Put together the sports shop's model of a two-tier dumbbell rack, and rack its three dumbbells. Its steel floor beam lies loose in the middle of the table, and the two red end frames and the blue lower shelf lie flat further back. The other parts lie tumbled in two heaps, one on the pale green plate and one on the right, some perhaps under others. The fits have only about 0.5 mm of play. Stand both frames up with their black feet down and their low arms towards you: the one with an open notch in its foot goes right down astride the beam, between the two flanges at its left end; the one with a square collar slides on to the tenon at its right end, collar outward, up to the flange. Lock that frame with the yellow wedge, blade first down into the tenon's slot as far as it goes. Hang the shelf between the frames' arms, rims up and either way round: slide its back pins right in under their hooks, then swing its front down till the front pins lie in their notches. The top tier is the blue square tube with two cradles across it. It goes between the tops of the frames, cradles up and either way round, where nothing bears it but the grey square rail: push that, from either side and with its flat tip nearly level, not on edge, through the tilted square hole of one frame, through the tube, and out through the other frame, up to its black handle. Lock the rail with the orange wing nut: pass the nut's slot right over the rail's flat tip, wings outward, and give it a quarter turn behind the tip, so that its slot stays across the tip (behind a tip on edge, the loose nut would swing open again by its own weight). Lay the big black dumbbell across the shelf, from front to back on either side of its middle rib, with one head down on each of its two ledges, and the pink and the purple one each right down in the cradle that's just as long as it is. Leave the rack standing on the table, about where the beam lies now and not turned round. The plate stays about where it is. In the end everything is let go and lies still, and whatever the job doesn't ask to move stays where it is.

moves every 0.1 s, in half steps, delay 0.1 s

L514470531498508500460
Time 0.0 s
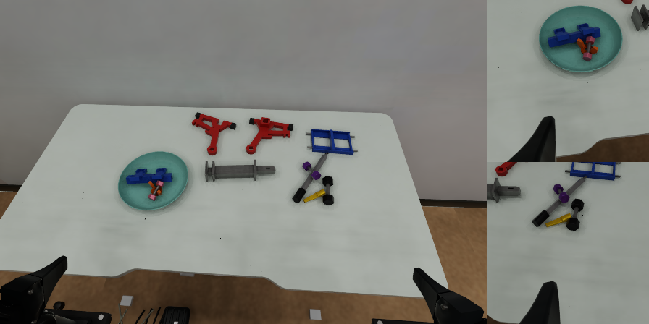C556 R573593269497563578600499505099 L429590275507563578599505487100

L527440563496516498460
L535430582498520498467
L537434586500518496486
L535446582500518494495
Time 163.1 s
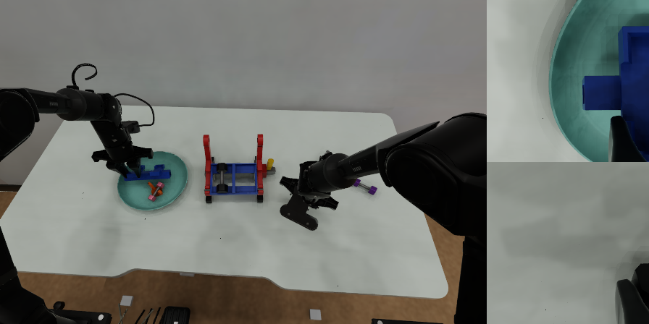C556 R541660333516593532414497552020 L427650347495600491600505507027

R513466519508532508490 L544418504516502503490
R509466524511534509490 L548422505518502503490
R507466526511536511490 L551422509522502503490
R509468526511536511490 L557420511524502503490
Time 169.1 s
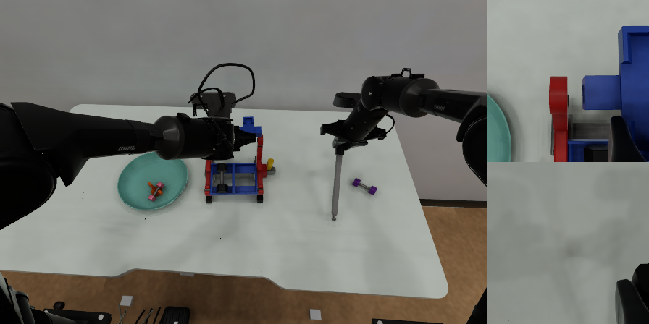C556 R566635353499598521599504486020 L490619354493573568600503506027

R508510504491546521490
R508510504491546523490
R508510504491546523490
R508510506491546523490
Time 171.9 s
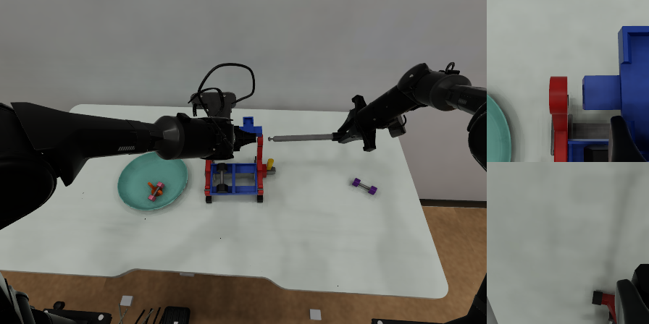C556 R563634358462591520502522403020 L490619354493573568600503506027

R494518496
R496516496
R498510496
R498504498
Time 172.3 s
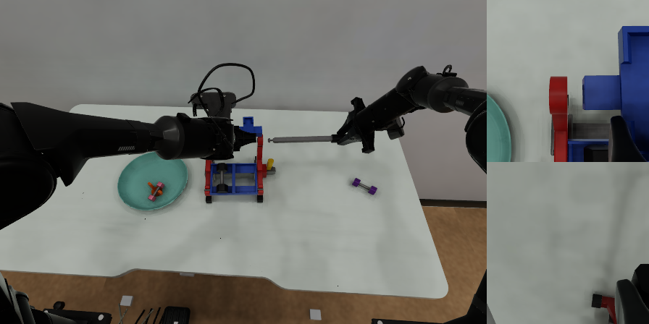C556 R563636358462591519502521402020 L490619354493573568600503506027

hold
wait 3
R496498500500502502490 L500504504501504488490
R492494502498500504490 L501508510503506474490
R490496503 L494522508501506476490
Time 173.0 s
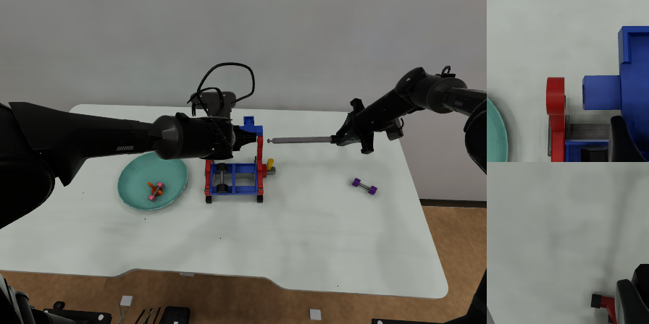C556 R562636358462590519501521402020 L491619354497573568600499505027

R488496503 L484534505497502488490
R488494501500500502490 L478534503
R490492501502502500490 L480532501
R490492501 L482532501
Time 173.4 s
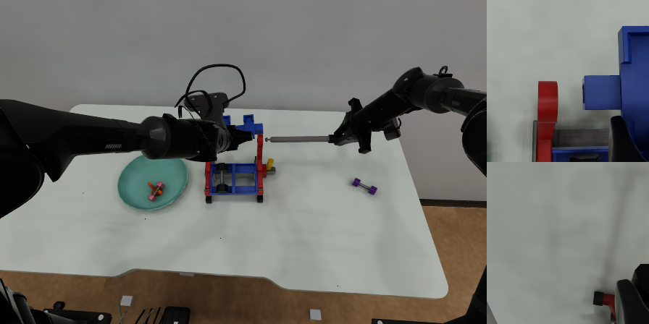C556 R561636358461590519500520402020 L490621355505573569599490503027

R490492501 L482534499
R490492503 L480526497
R492494500500500500490 L478518497
R494494500 L474516497498498506490
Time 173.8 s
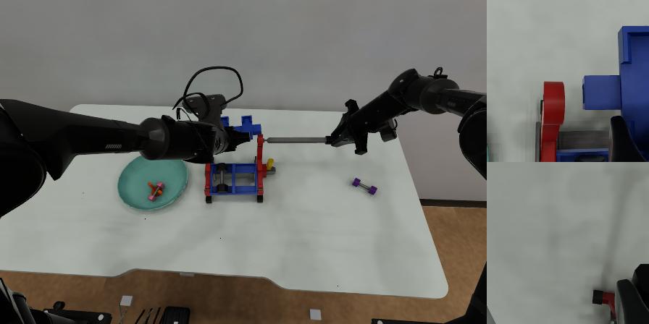C556 R559637358461590518500520402020 L489622356506573569599489503027

R498494500 L470514500498498508490
R500492500 L474518499499496514490
R500492500 L480520499497494522490
R500494500 L486522501497492524490
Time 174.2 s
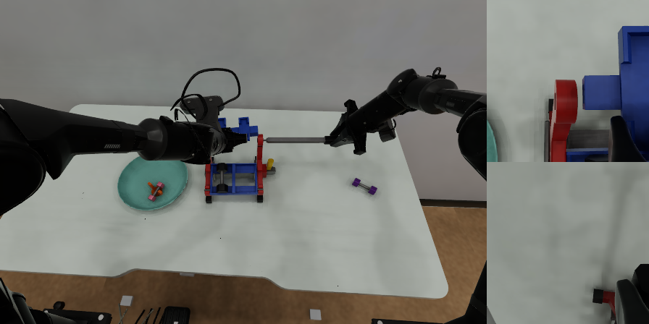C556 R558637358461590518499519402020 L487623356503573569600492504027

R500494502 L494526498497494522490
R500494502 L496528498497494514490
R502494502 L498528500497496510490
R502494502 L502526502498498506490
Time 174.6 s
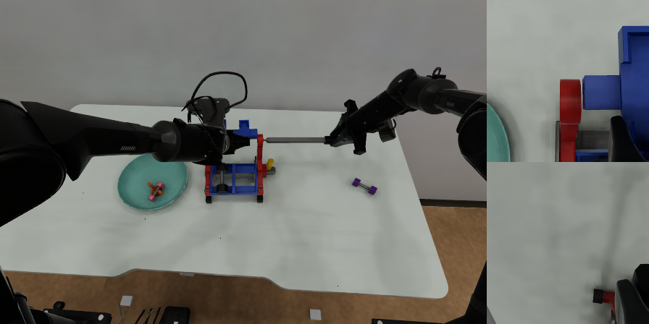C556 R558637358461590518499519402020 L488625356496573568600501505027

R500494502 L504526502
R500494502 L506522502498500502490
R502494502 L502522498
R502496502 L498522496498502504490
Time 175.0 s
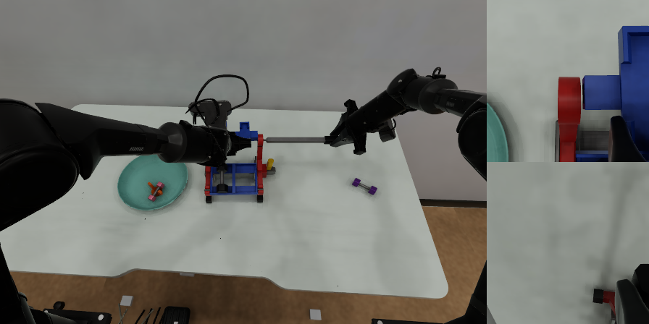C556 R558637358461590518499519402020 L488627357494573568600502507027

R500496502 L498522496
L498520494
L498520494
L498520494
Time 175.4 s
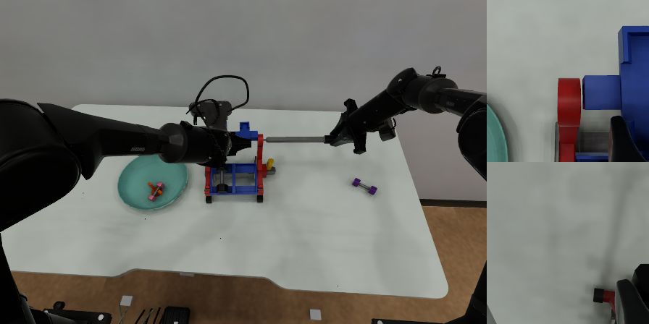C556 R558636358461590518500520402020 L488628357494573568600502507027

L500520494
L500520494
L498516494
L500510496
L500506496
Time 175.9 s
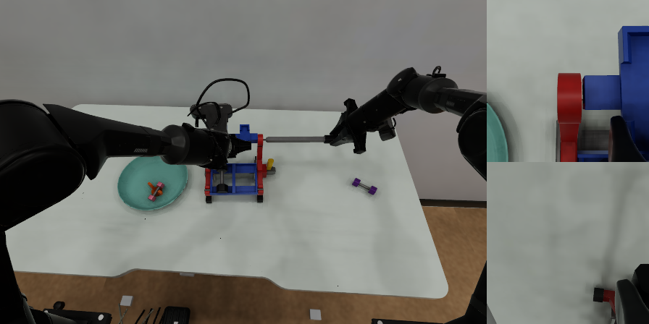C556 R558636358461590518500520402020 L488630357494573568600503506027

L500502498
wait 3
R498500500
R494500500
R490500499
R490500499500500498490
R488500499
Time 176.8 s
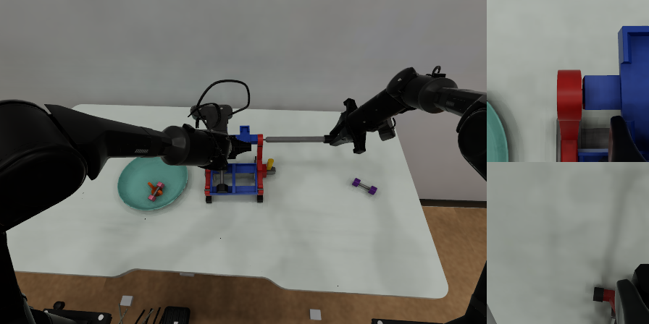C556 R558636358461590518500520402020 L488630356494574567600503506027

R488502499
R490504499
R490504499
R488504499
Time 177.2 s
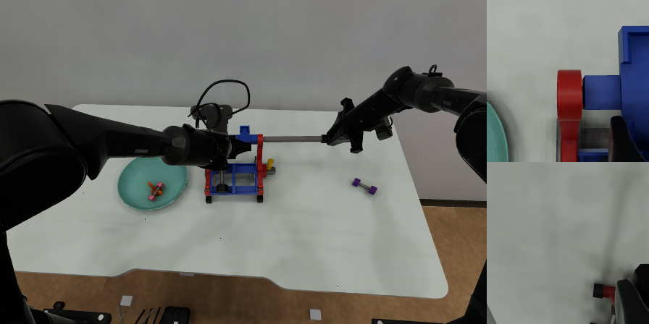C556 R556635358461590518500520402020 L488630356494574567600504506027

R486504499
R484504497
R480504497
R482504497
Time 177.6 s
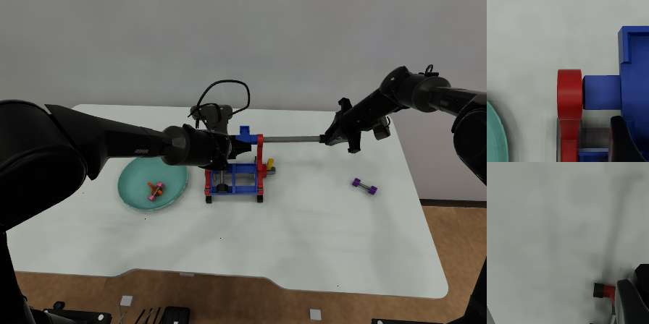C556 R554636358462591518501520402020 L488630356494574567600504506027

R482502495500500502490
R484504495
R488504495
R484504495
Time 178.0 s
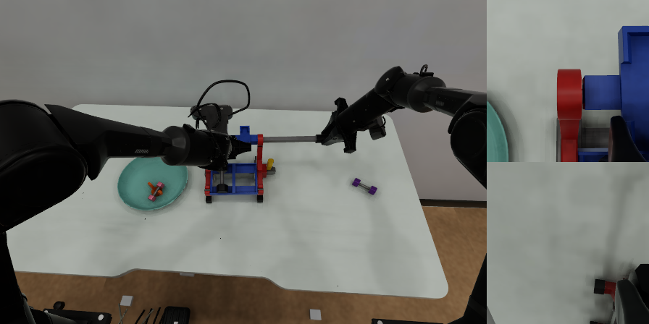C556 R552635358462591518501520402020 L488630356494574567600504506027

R480504495
R482504493496500502490
R478504493
R476504493
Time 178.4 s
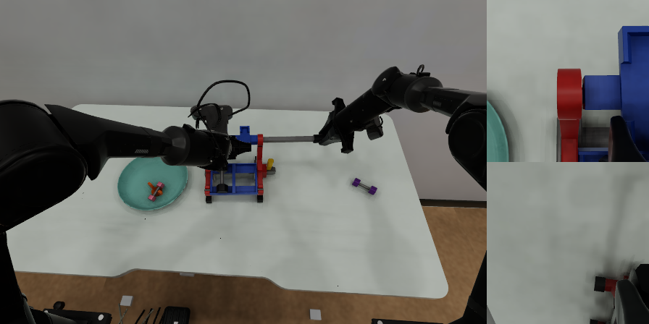C556 R550635358462591518501520402020 L488630356494574567600504505027

R480504495
R480504495
R480502495500496502490
R482504495
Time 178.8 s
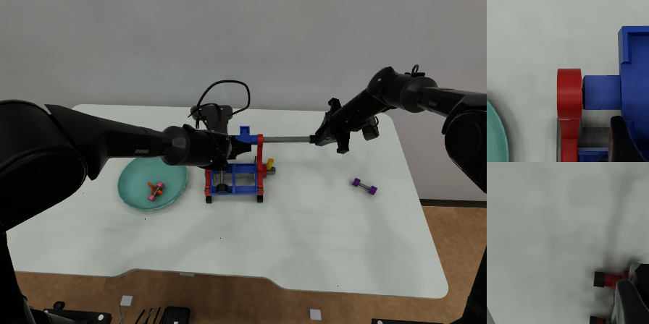C556 R548635358461590518500519402020 L488630356494574567600504505027

R480502495
R478502497
R474502497
R472502500
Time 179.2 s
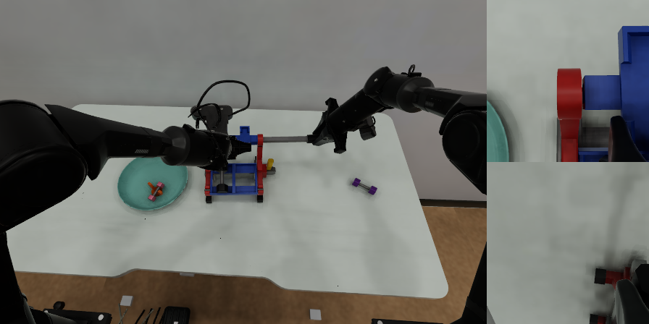C556 R546635358461590518501520402020 L488630356494574567600504505027

R472502500
R476502499
R472504500
R468506498
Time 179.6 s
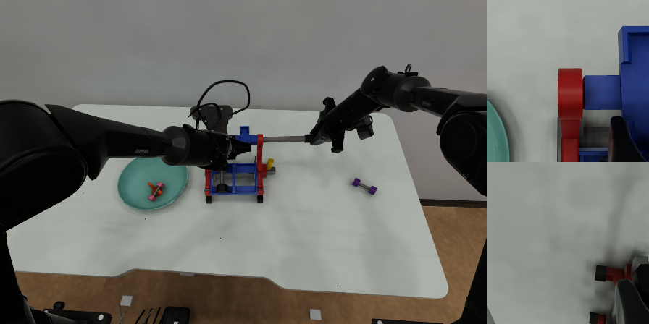C556 R545635358461590518501520402020 L488630356493574567600504506027

R462506496
R458508496
R454508497
R452508497
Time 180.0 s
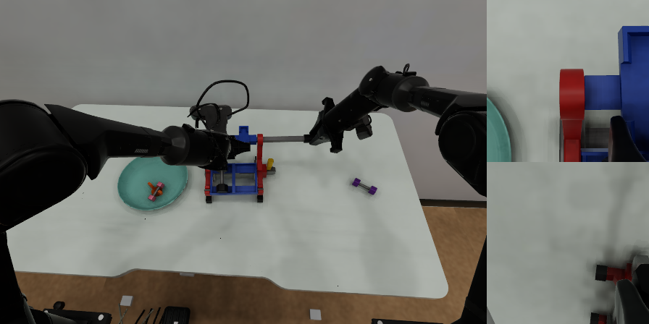C556 R544635358462591518501520402020 L487630356493574567600504506027

R448508497 L504500500
R442508495
R438506495
R434506494498496504490
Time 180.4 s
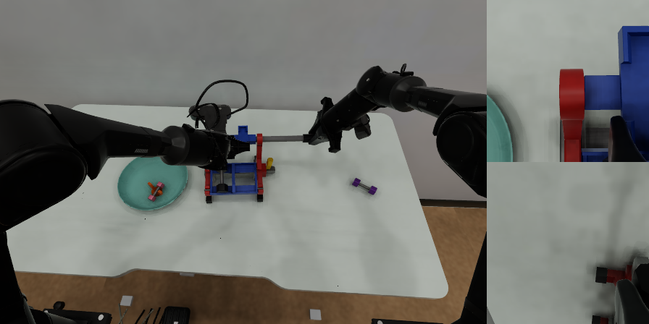C556 R543635358463591519500520402020 L487630357492574567600504507027

R431506492498496506490 L506500498
R500500500500500500490 L506500498
R500500500 L506500498
R492500498 L506500498
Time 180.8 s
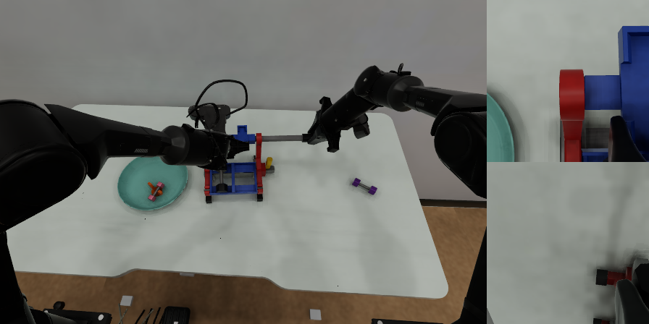C556 R543635359465592519501521402020 L487630357492574567600504508027

R492500498 L506500498
R492500498 L506500498
R492502500498498502490 L504500498
R492502500496496504490 L504500498
R494504502496496504490 L504500498
R496504504498496504490 L504500498
R498506502
R500506502
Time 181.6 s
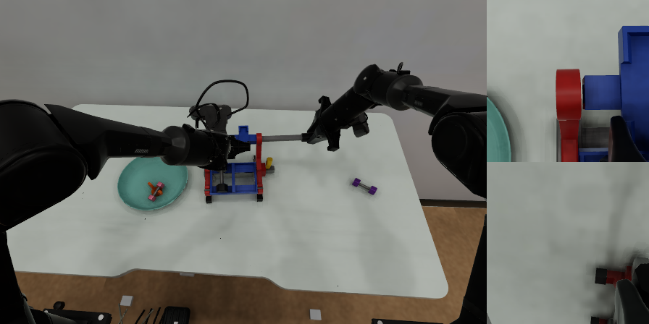C556 R543636359463591518503520402020 L487630356493574567600504507027

R502506502
R502506502
R502504502
R504504502
R504504500
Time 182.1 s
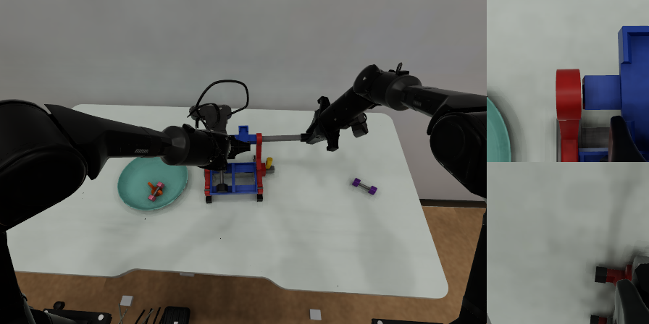C556 R542636359463591517503520402020 L487630356493574567600504507027

R502504500
R502504500
R504502500
hold
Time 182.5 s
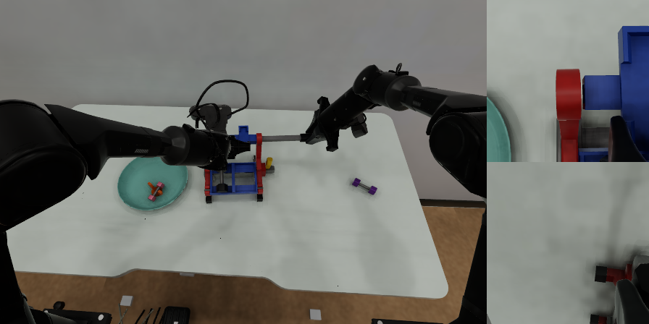C556 R542636359462591517503520402020 L487630356493574567600504507027

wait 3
R496500500
R490502499
R486500499
R480500499
R476500497
R472500498500498500490
R470500498
R468500498
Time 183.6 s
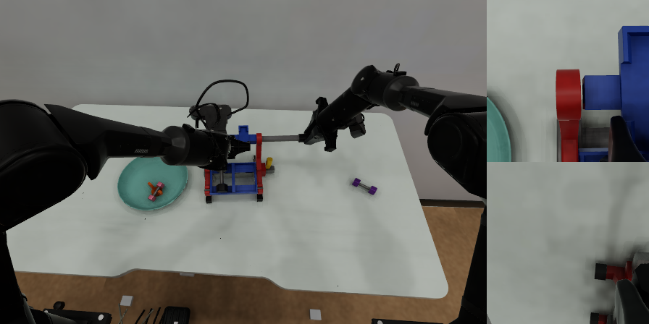C556 R541636359462591517503519402020 L487630356493573567600504507027

R470500496
R470500498
R468500498
R468500498
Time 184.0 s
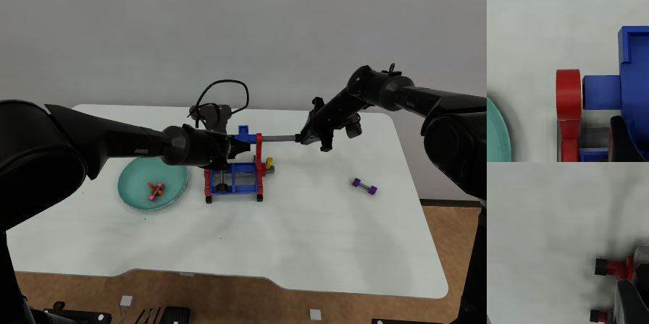C556 R538636359461591517503519402020 L487630356493573567600504507027

R466500496
R466500498
R468500498
R468500498
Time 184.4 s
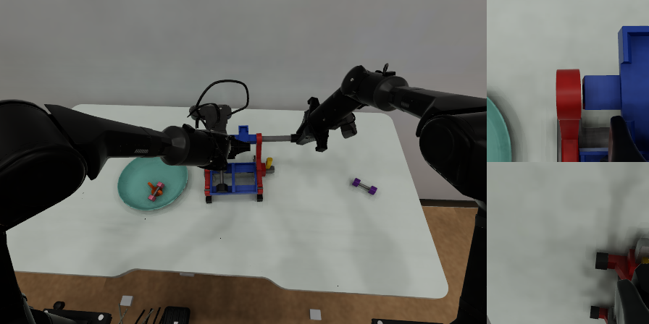C556 R535636359461591516503519402020 L487630356493573567600504507027

R466500498
R466500498
R464500498
R470500498
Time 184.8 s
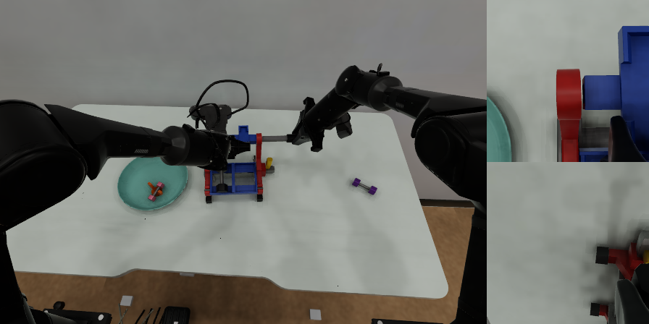C556 R532636359461591516502519402020 L487630356493573567600504507027

R470500500
R470500498
R468500498
R468500500
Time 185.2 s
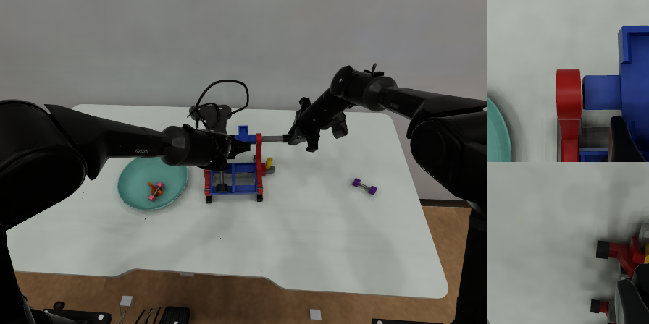C556 R530636359461591516502518402020 L487630356493573567600504507027

R466500500
R470500500
R472500500
R472500500
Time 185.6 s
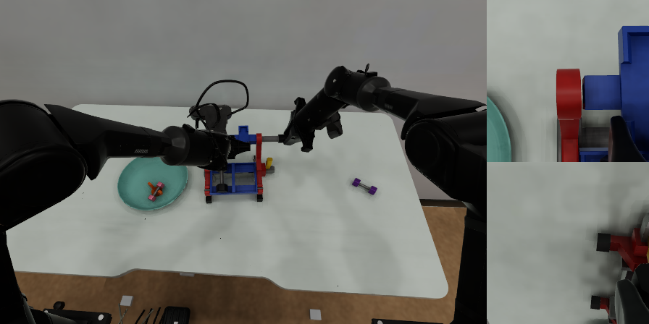C556 R527636358461591516502518402020 L487630356493573567600504507027

R470500500
R468500500
R468500500
R468500500
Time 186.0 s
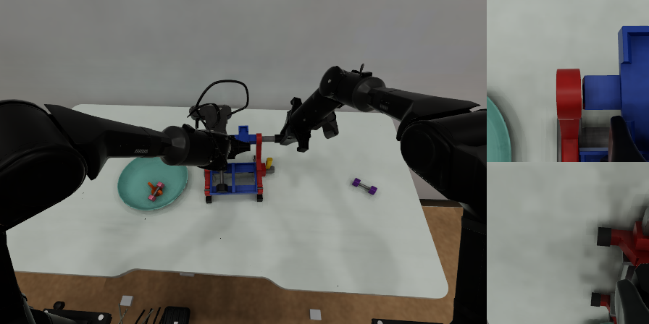C556 R524636358461591516502518402020 L487630356493573567600504507027

R470500500
R474500499
R474500499
R472500500
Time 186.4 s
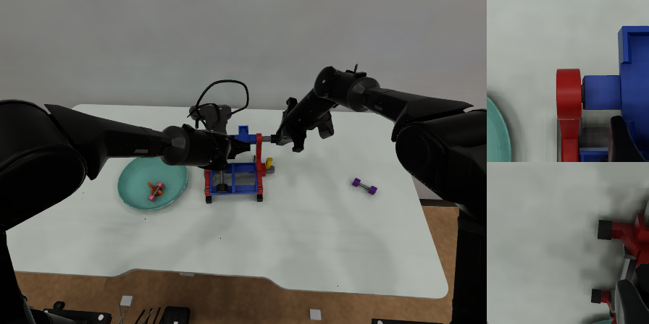C556 R522636358461591516502518402020 L487630356493574567600504507027

R476500499
R474500499
R470500500
R474500499
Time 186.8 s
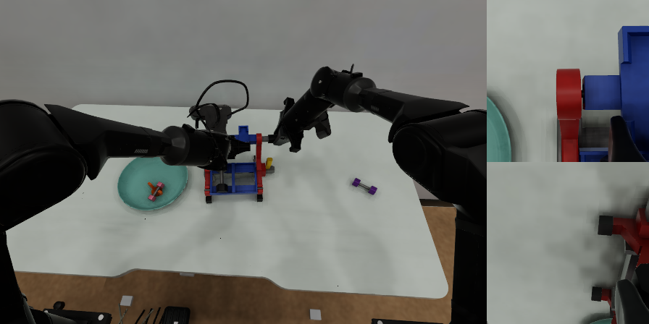C556 R520636358462591516502518402020 L487630356493574567600504507027

R472498500506498500490
R472498500506498500490
R474500499
R472498500
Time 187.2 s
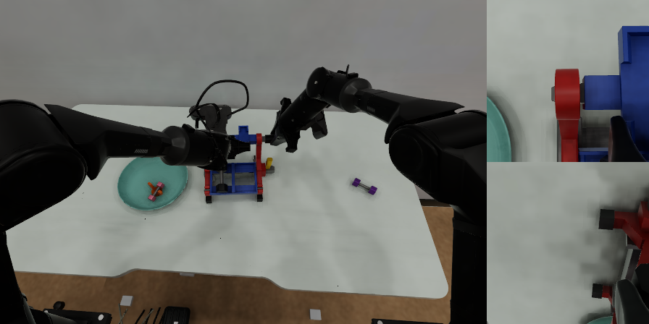C556 R518636358462591516502518402020 L487630356493574567600504507027

R468498500
R468498500
R464498498
R462498498
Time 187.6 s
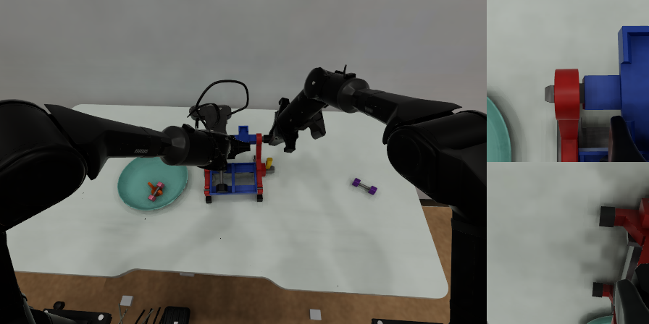C556 R517636358462591516502518402020 L487630356493574567600504507027

R468498500
R474498499
R474498499504496500490
R480498499
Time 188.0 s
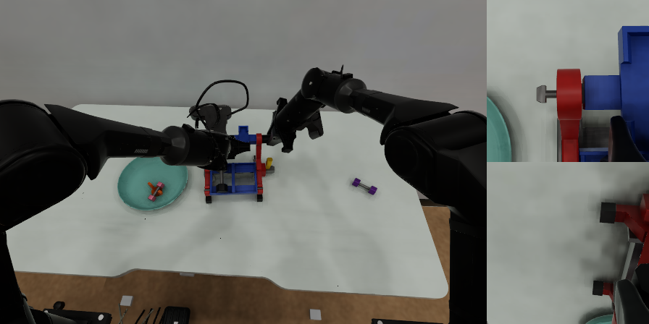C556 R516636358462591516502518402020 L487630356493574567600504507027

R486500501
R490500501504498500490
R494502502
R494502502
R492502500
R492502500
R492502502
R492502502
R492500502
R492500500
R494502502
R494502502 L494502500500498502514
R494500500 L488502501498498504513
R494500500 L489490489498498504510
R494500498 L483478481498494500500
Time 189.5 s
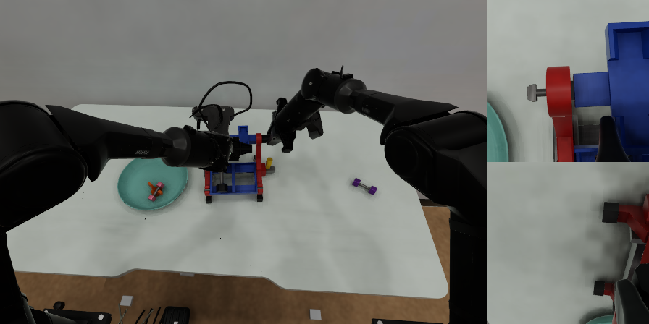C556 R516636358462591517503520402020 L489630355494574567600506503038

R496500498 L468466464492494498500
R496500498 L455460454486496499500
R496500498 L426482460476500503500
R496500496 L400508469466500508500
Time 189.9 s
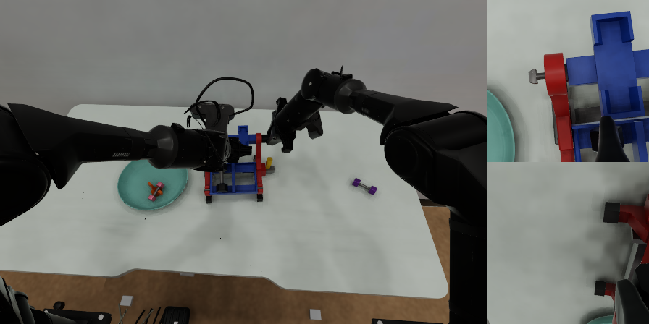C556 R516636359462591518503520402020 L489624349498576565600506497038

R496500496 L405520483470498508500
R496500498 L401528485468500508500
R496500498 L401530481468502508500
R496500496 L415526485472500506500
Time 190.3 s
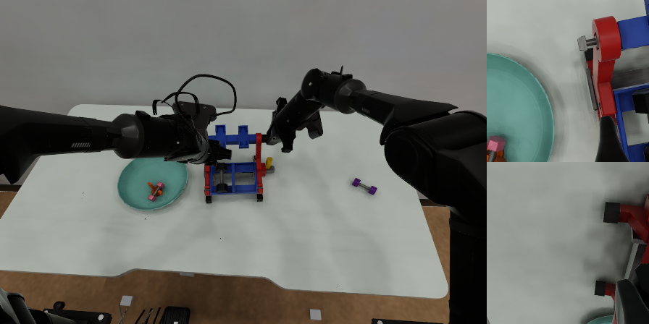C556 R516636359462591518503520402020 L477626345498585553599510488038

R496500496 L413534481470500506500
R496500496 L409540479468502506500
R496500498 L413540479468502506500
R496500498 L412546475466502504500
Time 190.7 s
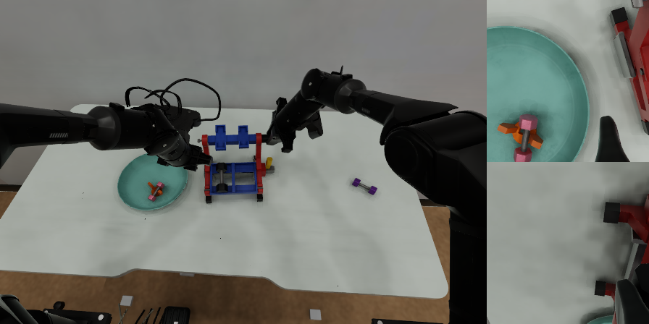C556 R516636359462591518503520402020 L467631342499591540597511478038

R496500498 L410552471464504504500
R496500498 L416552469464504504500
R496500496 L414560467462504504500
R496500498 L414562469462504502500
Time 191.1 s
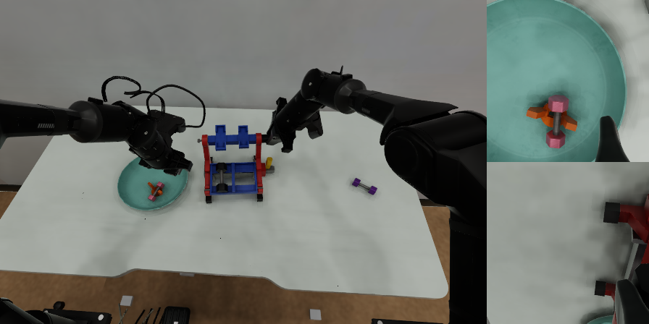C556 R516636359462591518503520402020 L457636340500596528594509468038

R496500498 L422556470464502502500
R496500498 L432550474470500502500
R496500498 L443542481474496501500
R496500496 L451536485480494501500
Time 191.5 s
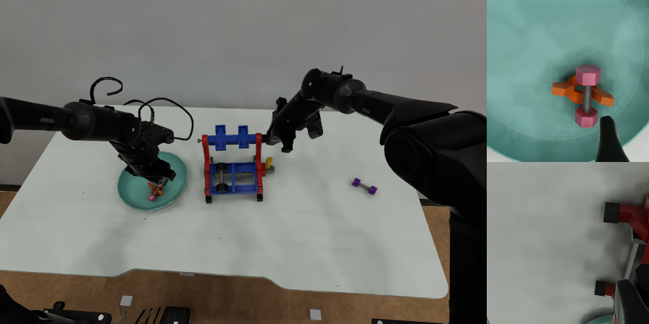C556 R516636359462591518503520402020 L447644337500599514591506459038

R496500496 L457530486482492501500
R496500498 L461526486484492501500
R496500498 L465522486484490501500
R496500498 L467520486484488501500
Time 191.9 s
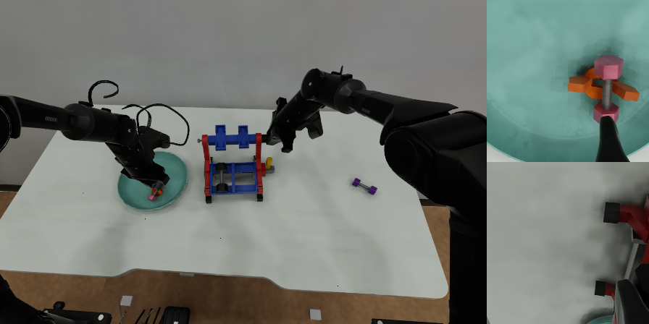C556 R516636359462591518503520402020 L443649336500600510589505455038

R496500498 L469520486484488501500
R496500498 L469520486486488501500
R496500498 L469518484486488501500
R496500496 L473514485488486499500
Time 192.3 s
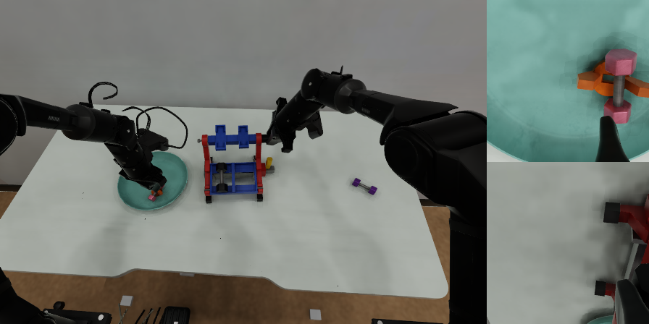C556 R516636359462591518503520402020 L441651336499600507588504453038

R496500498 L477510487488486499500
R496500498 L479508487488486499500
R496500498 L481506487490486501500
R496500496 L481506487490484501500
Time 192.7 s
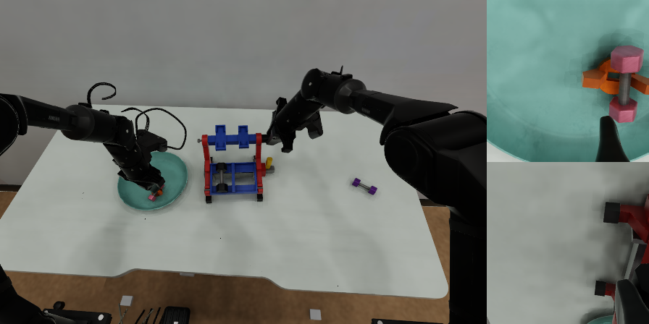C556 R516636359462591518503520402020 L440651336499600506588504452038

R496500498 L481508487490484501500
R496500498 L485506489492486500500
R496500496 L490504493494490498500
R496500498 L496500496498494498500
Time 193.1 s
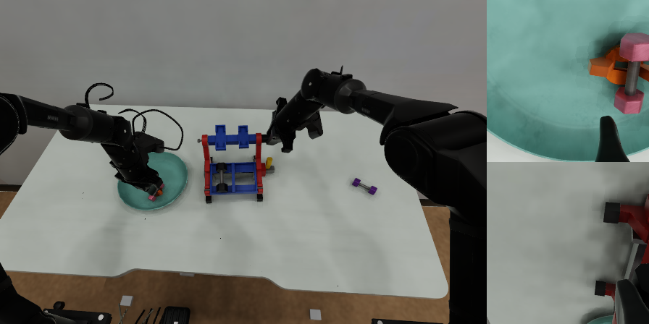C556 R516636359462591518503520402020 L438652334499600502590502456038

R496500498
R496500498
R496500496
R496500498 L502520500502502502505
R496500498 L504534498502502504505
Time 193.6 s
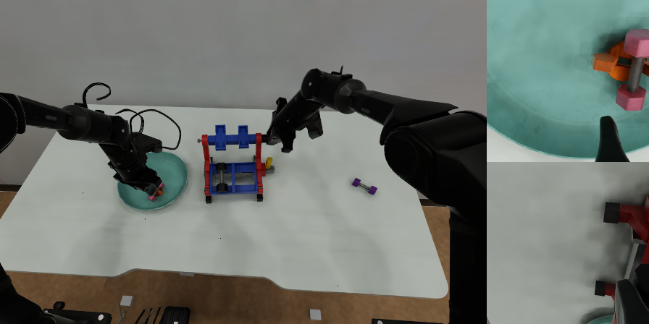C556 R516636359462591518503520402020 L438652334499600501591501458039

R496500496 L504542496
R496500496 L504542494
R498500498 L502536494504504504500
R496500498 L502528494504504504500
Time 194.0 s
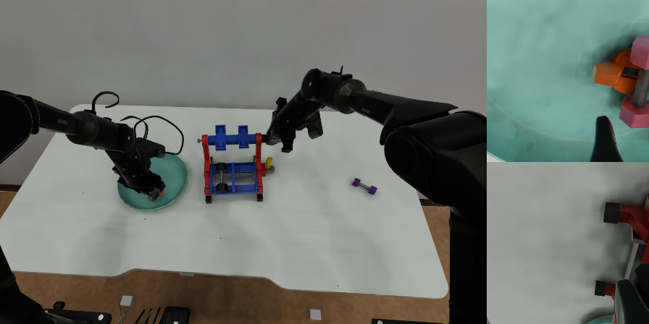C556 R516636359462591518503520402020 L438658334498600501591502459042

R496500498 L502524496504504504500
R496500498 L502522494
R496500496 L502522494
R496500496 L502524494
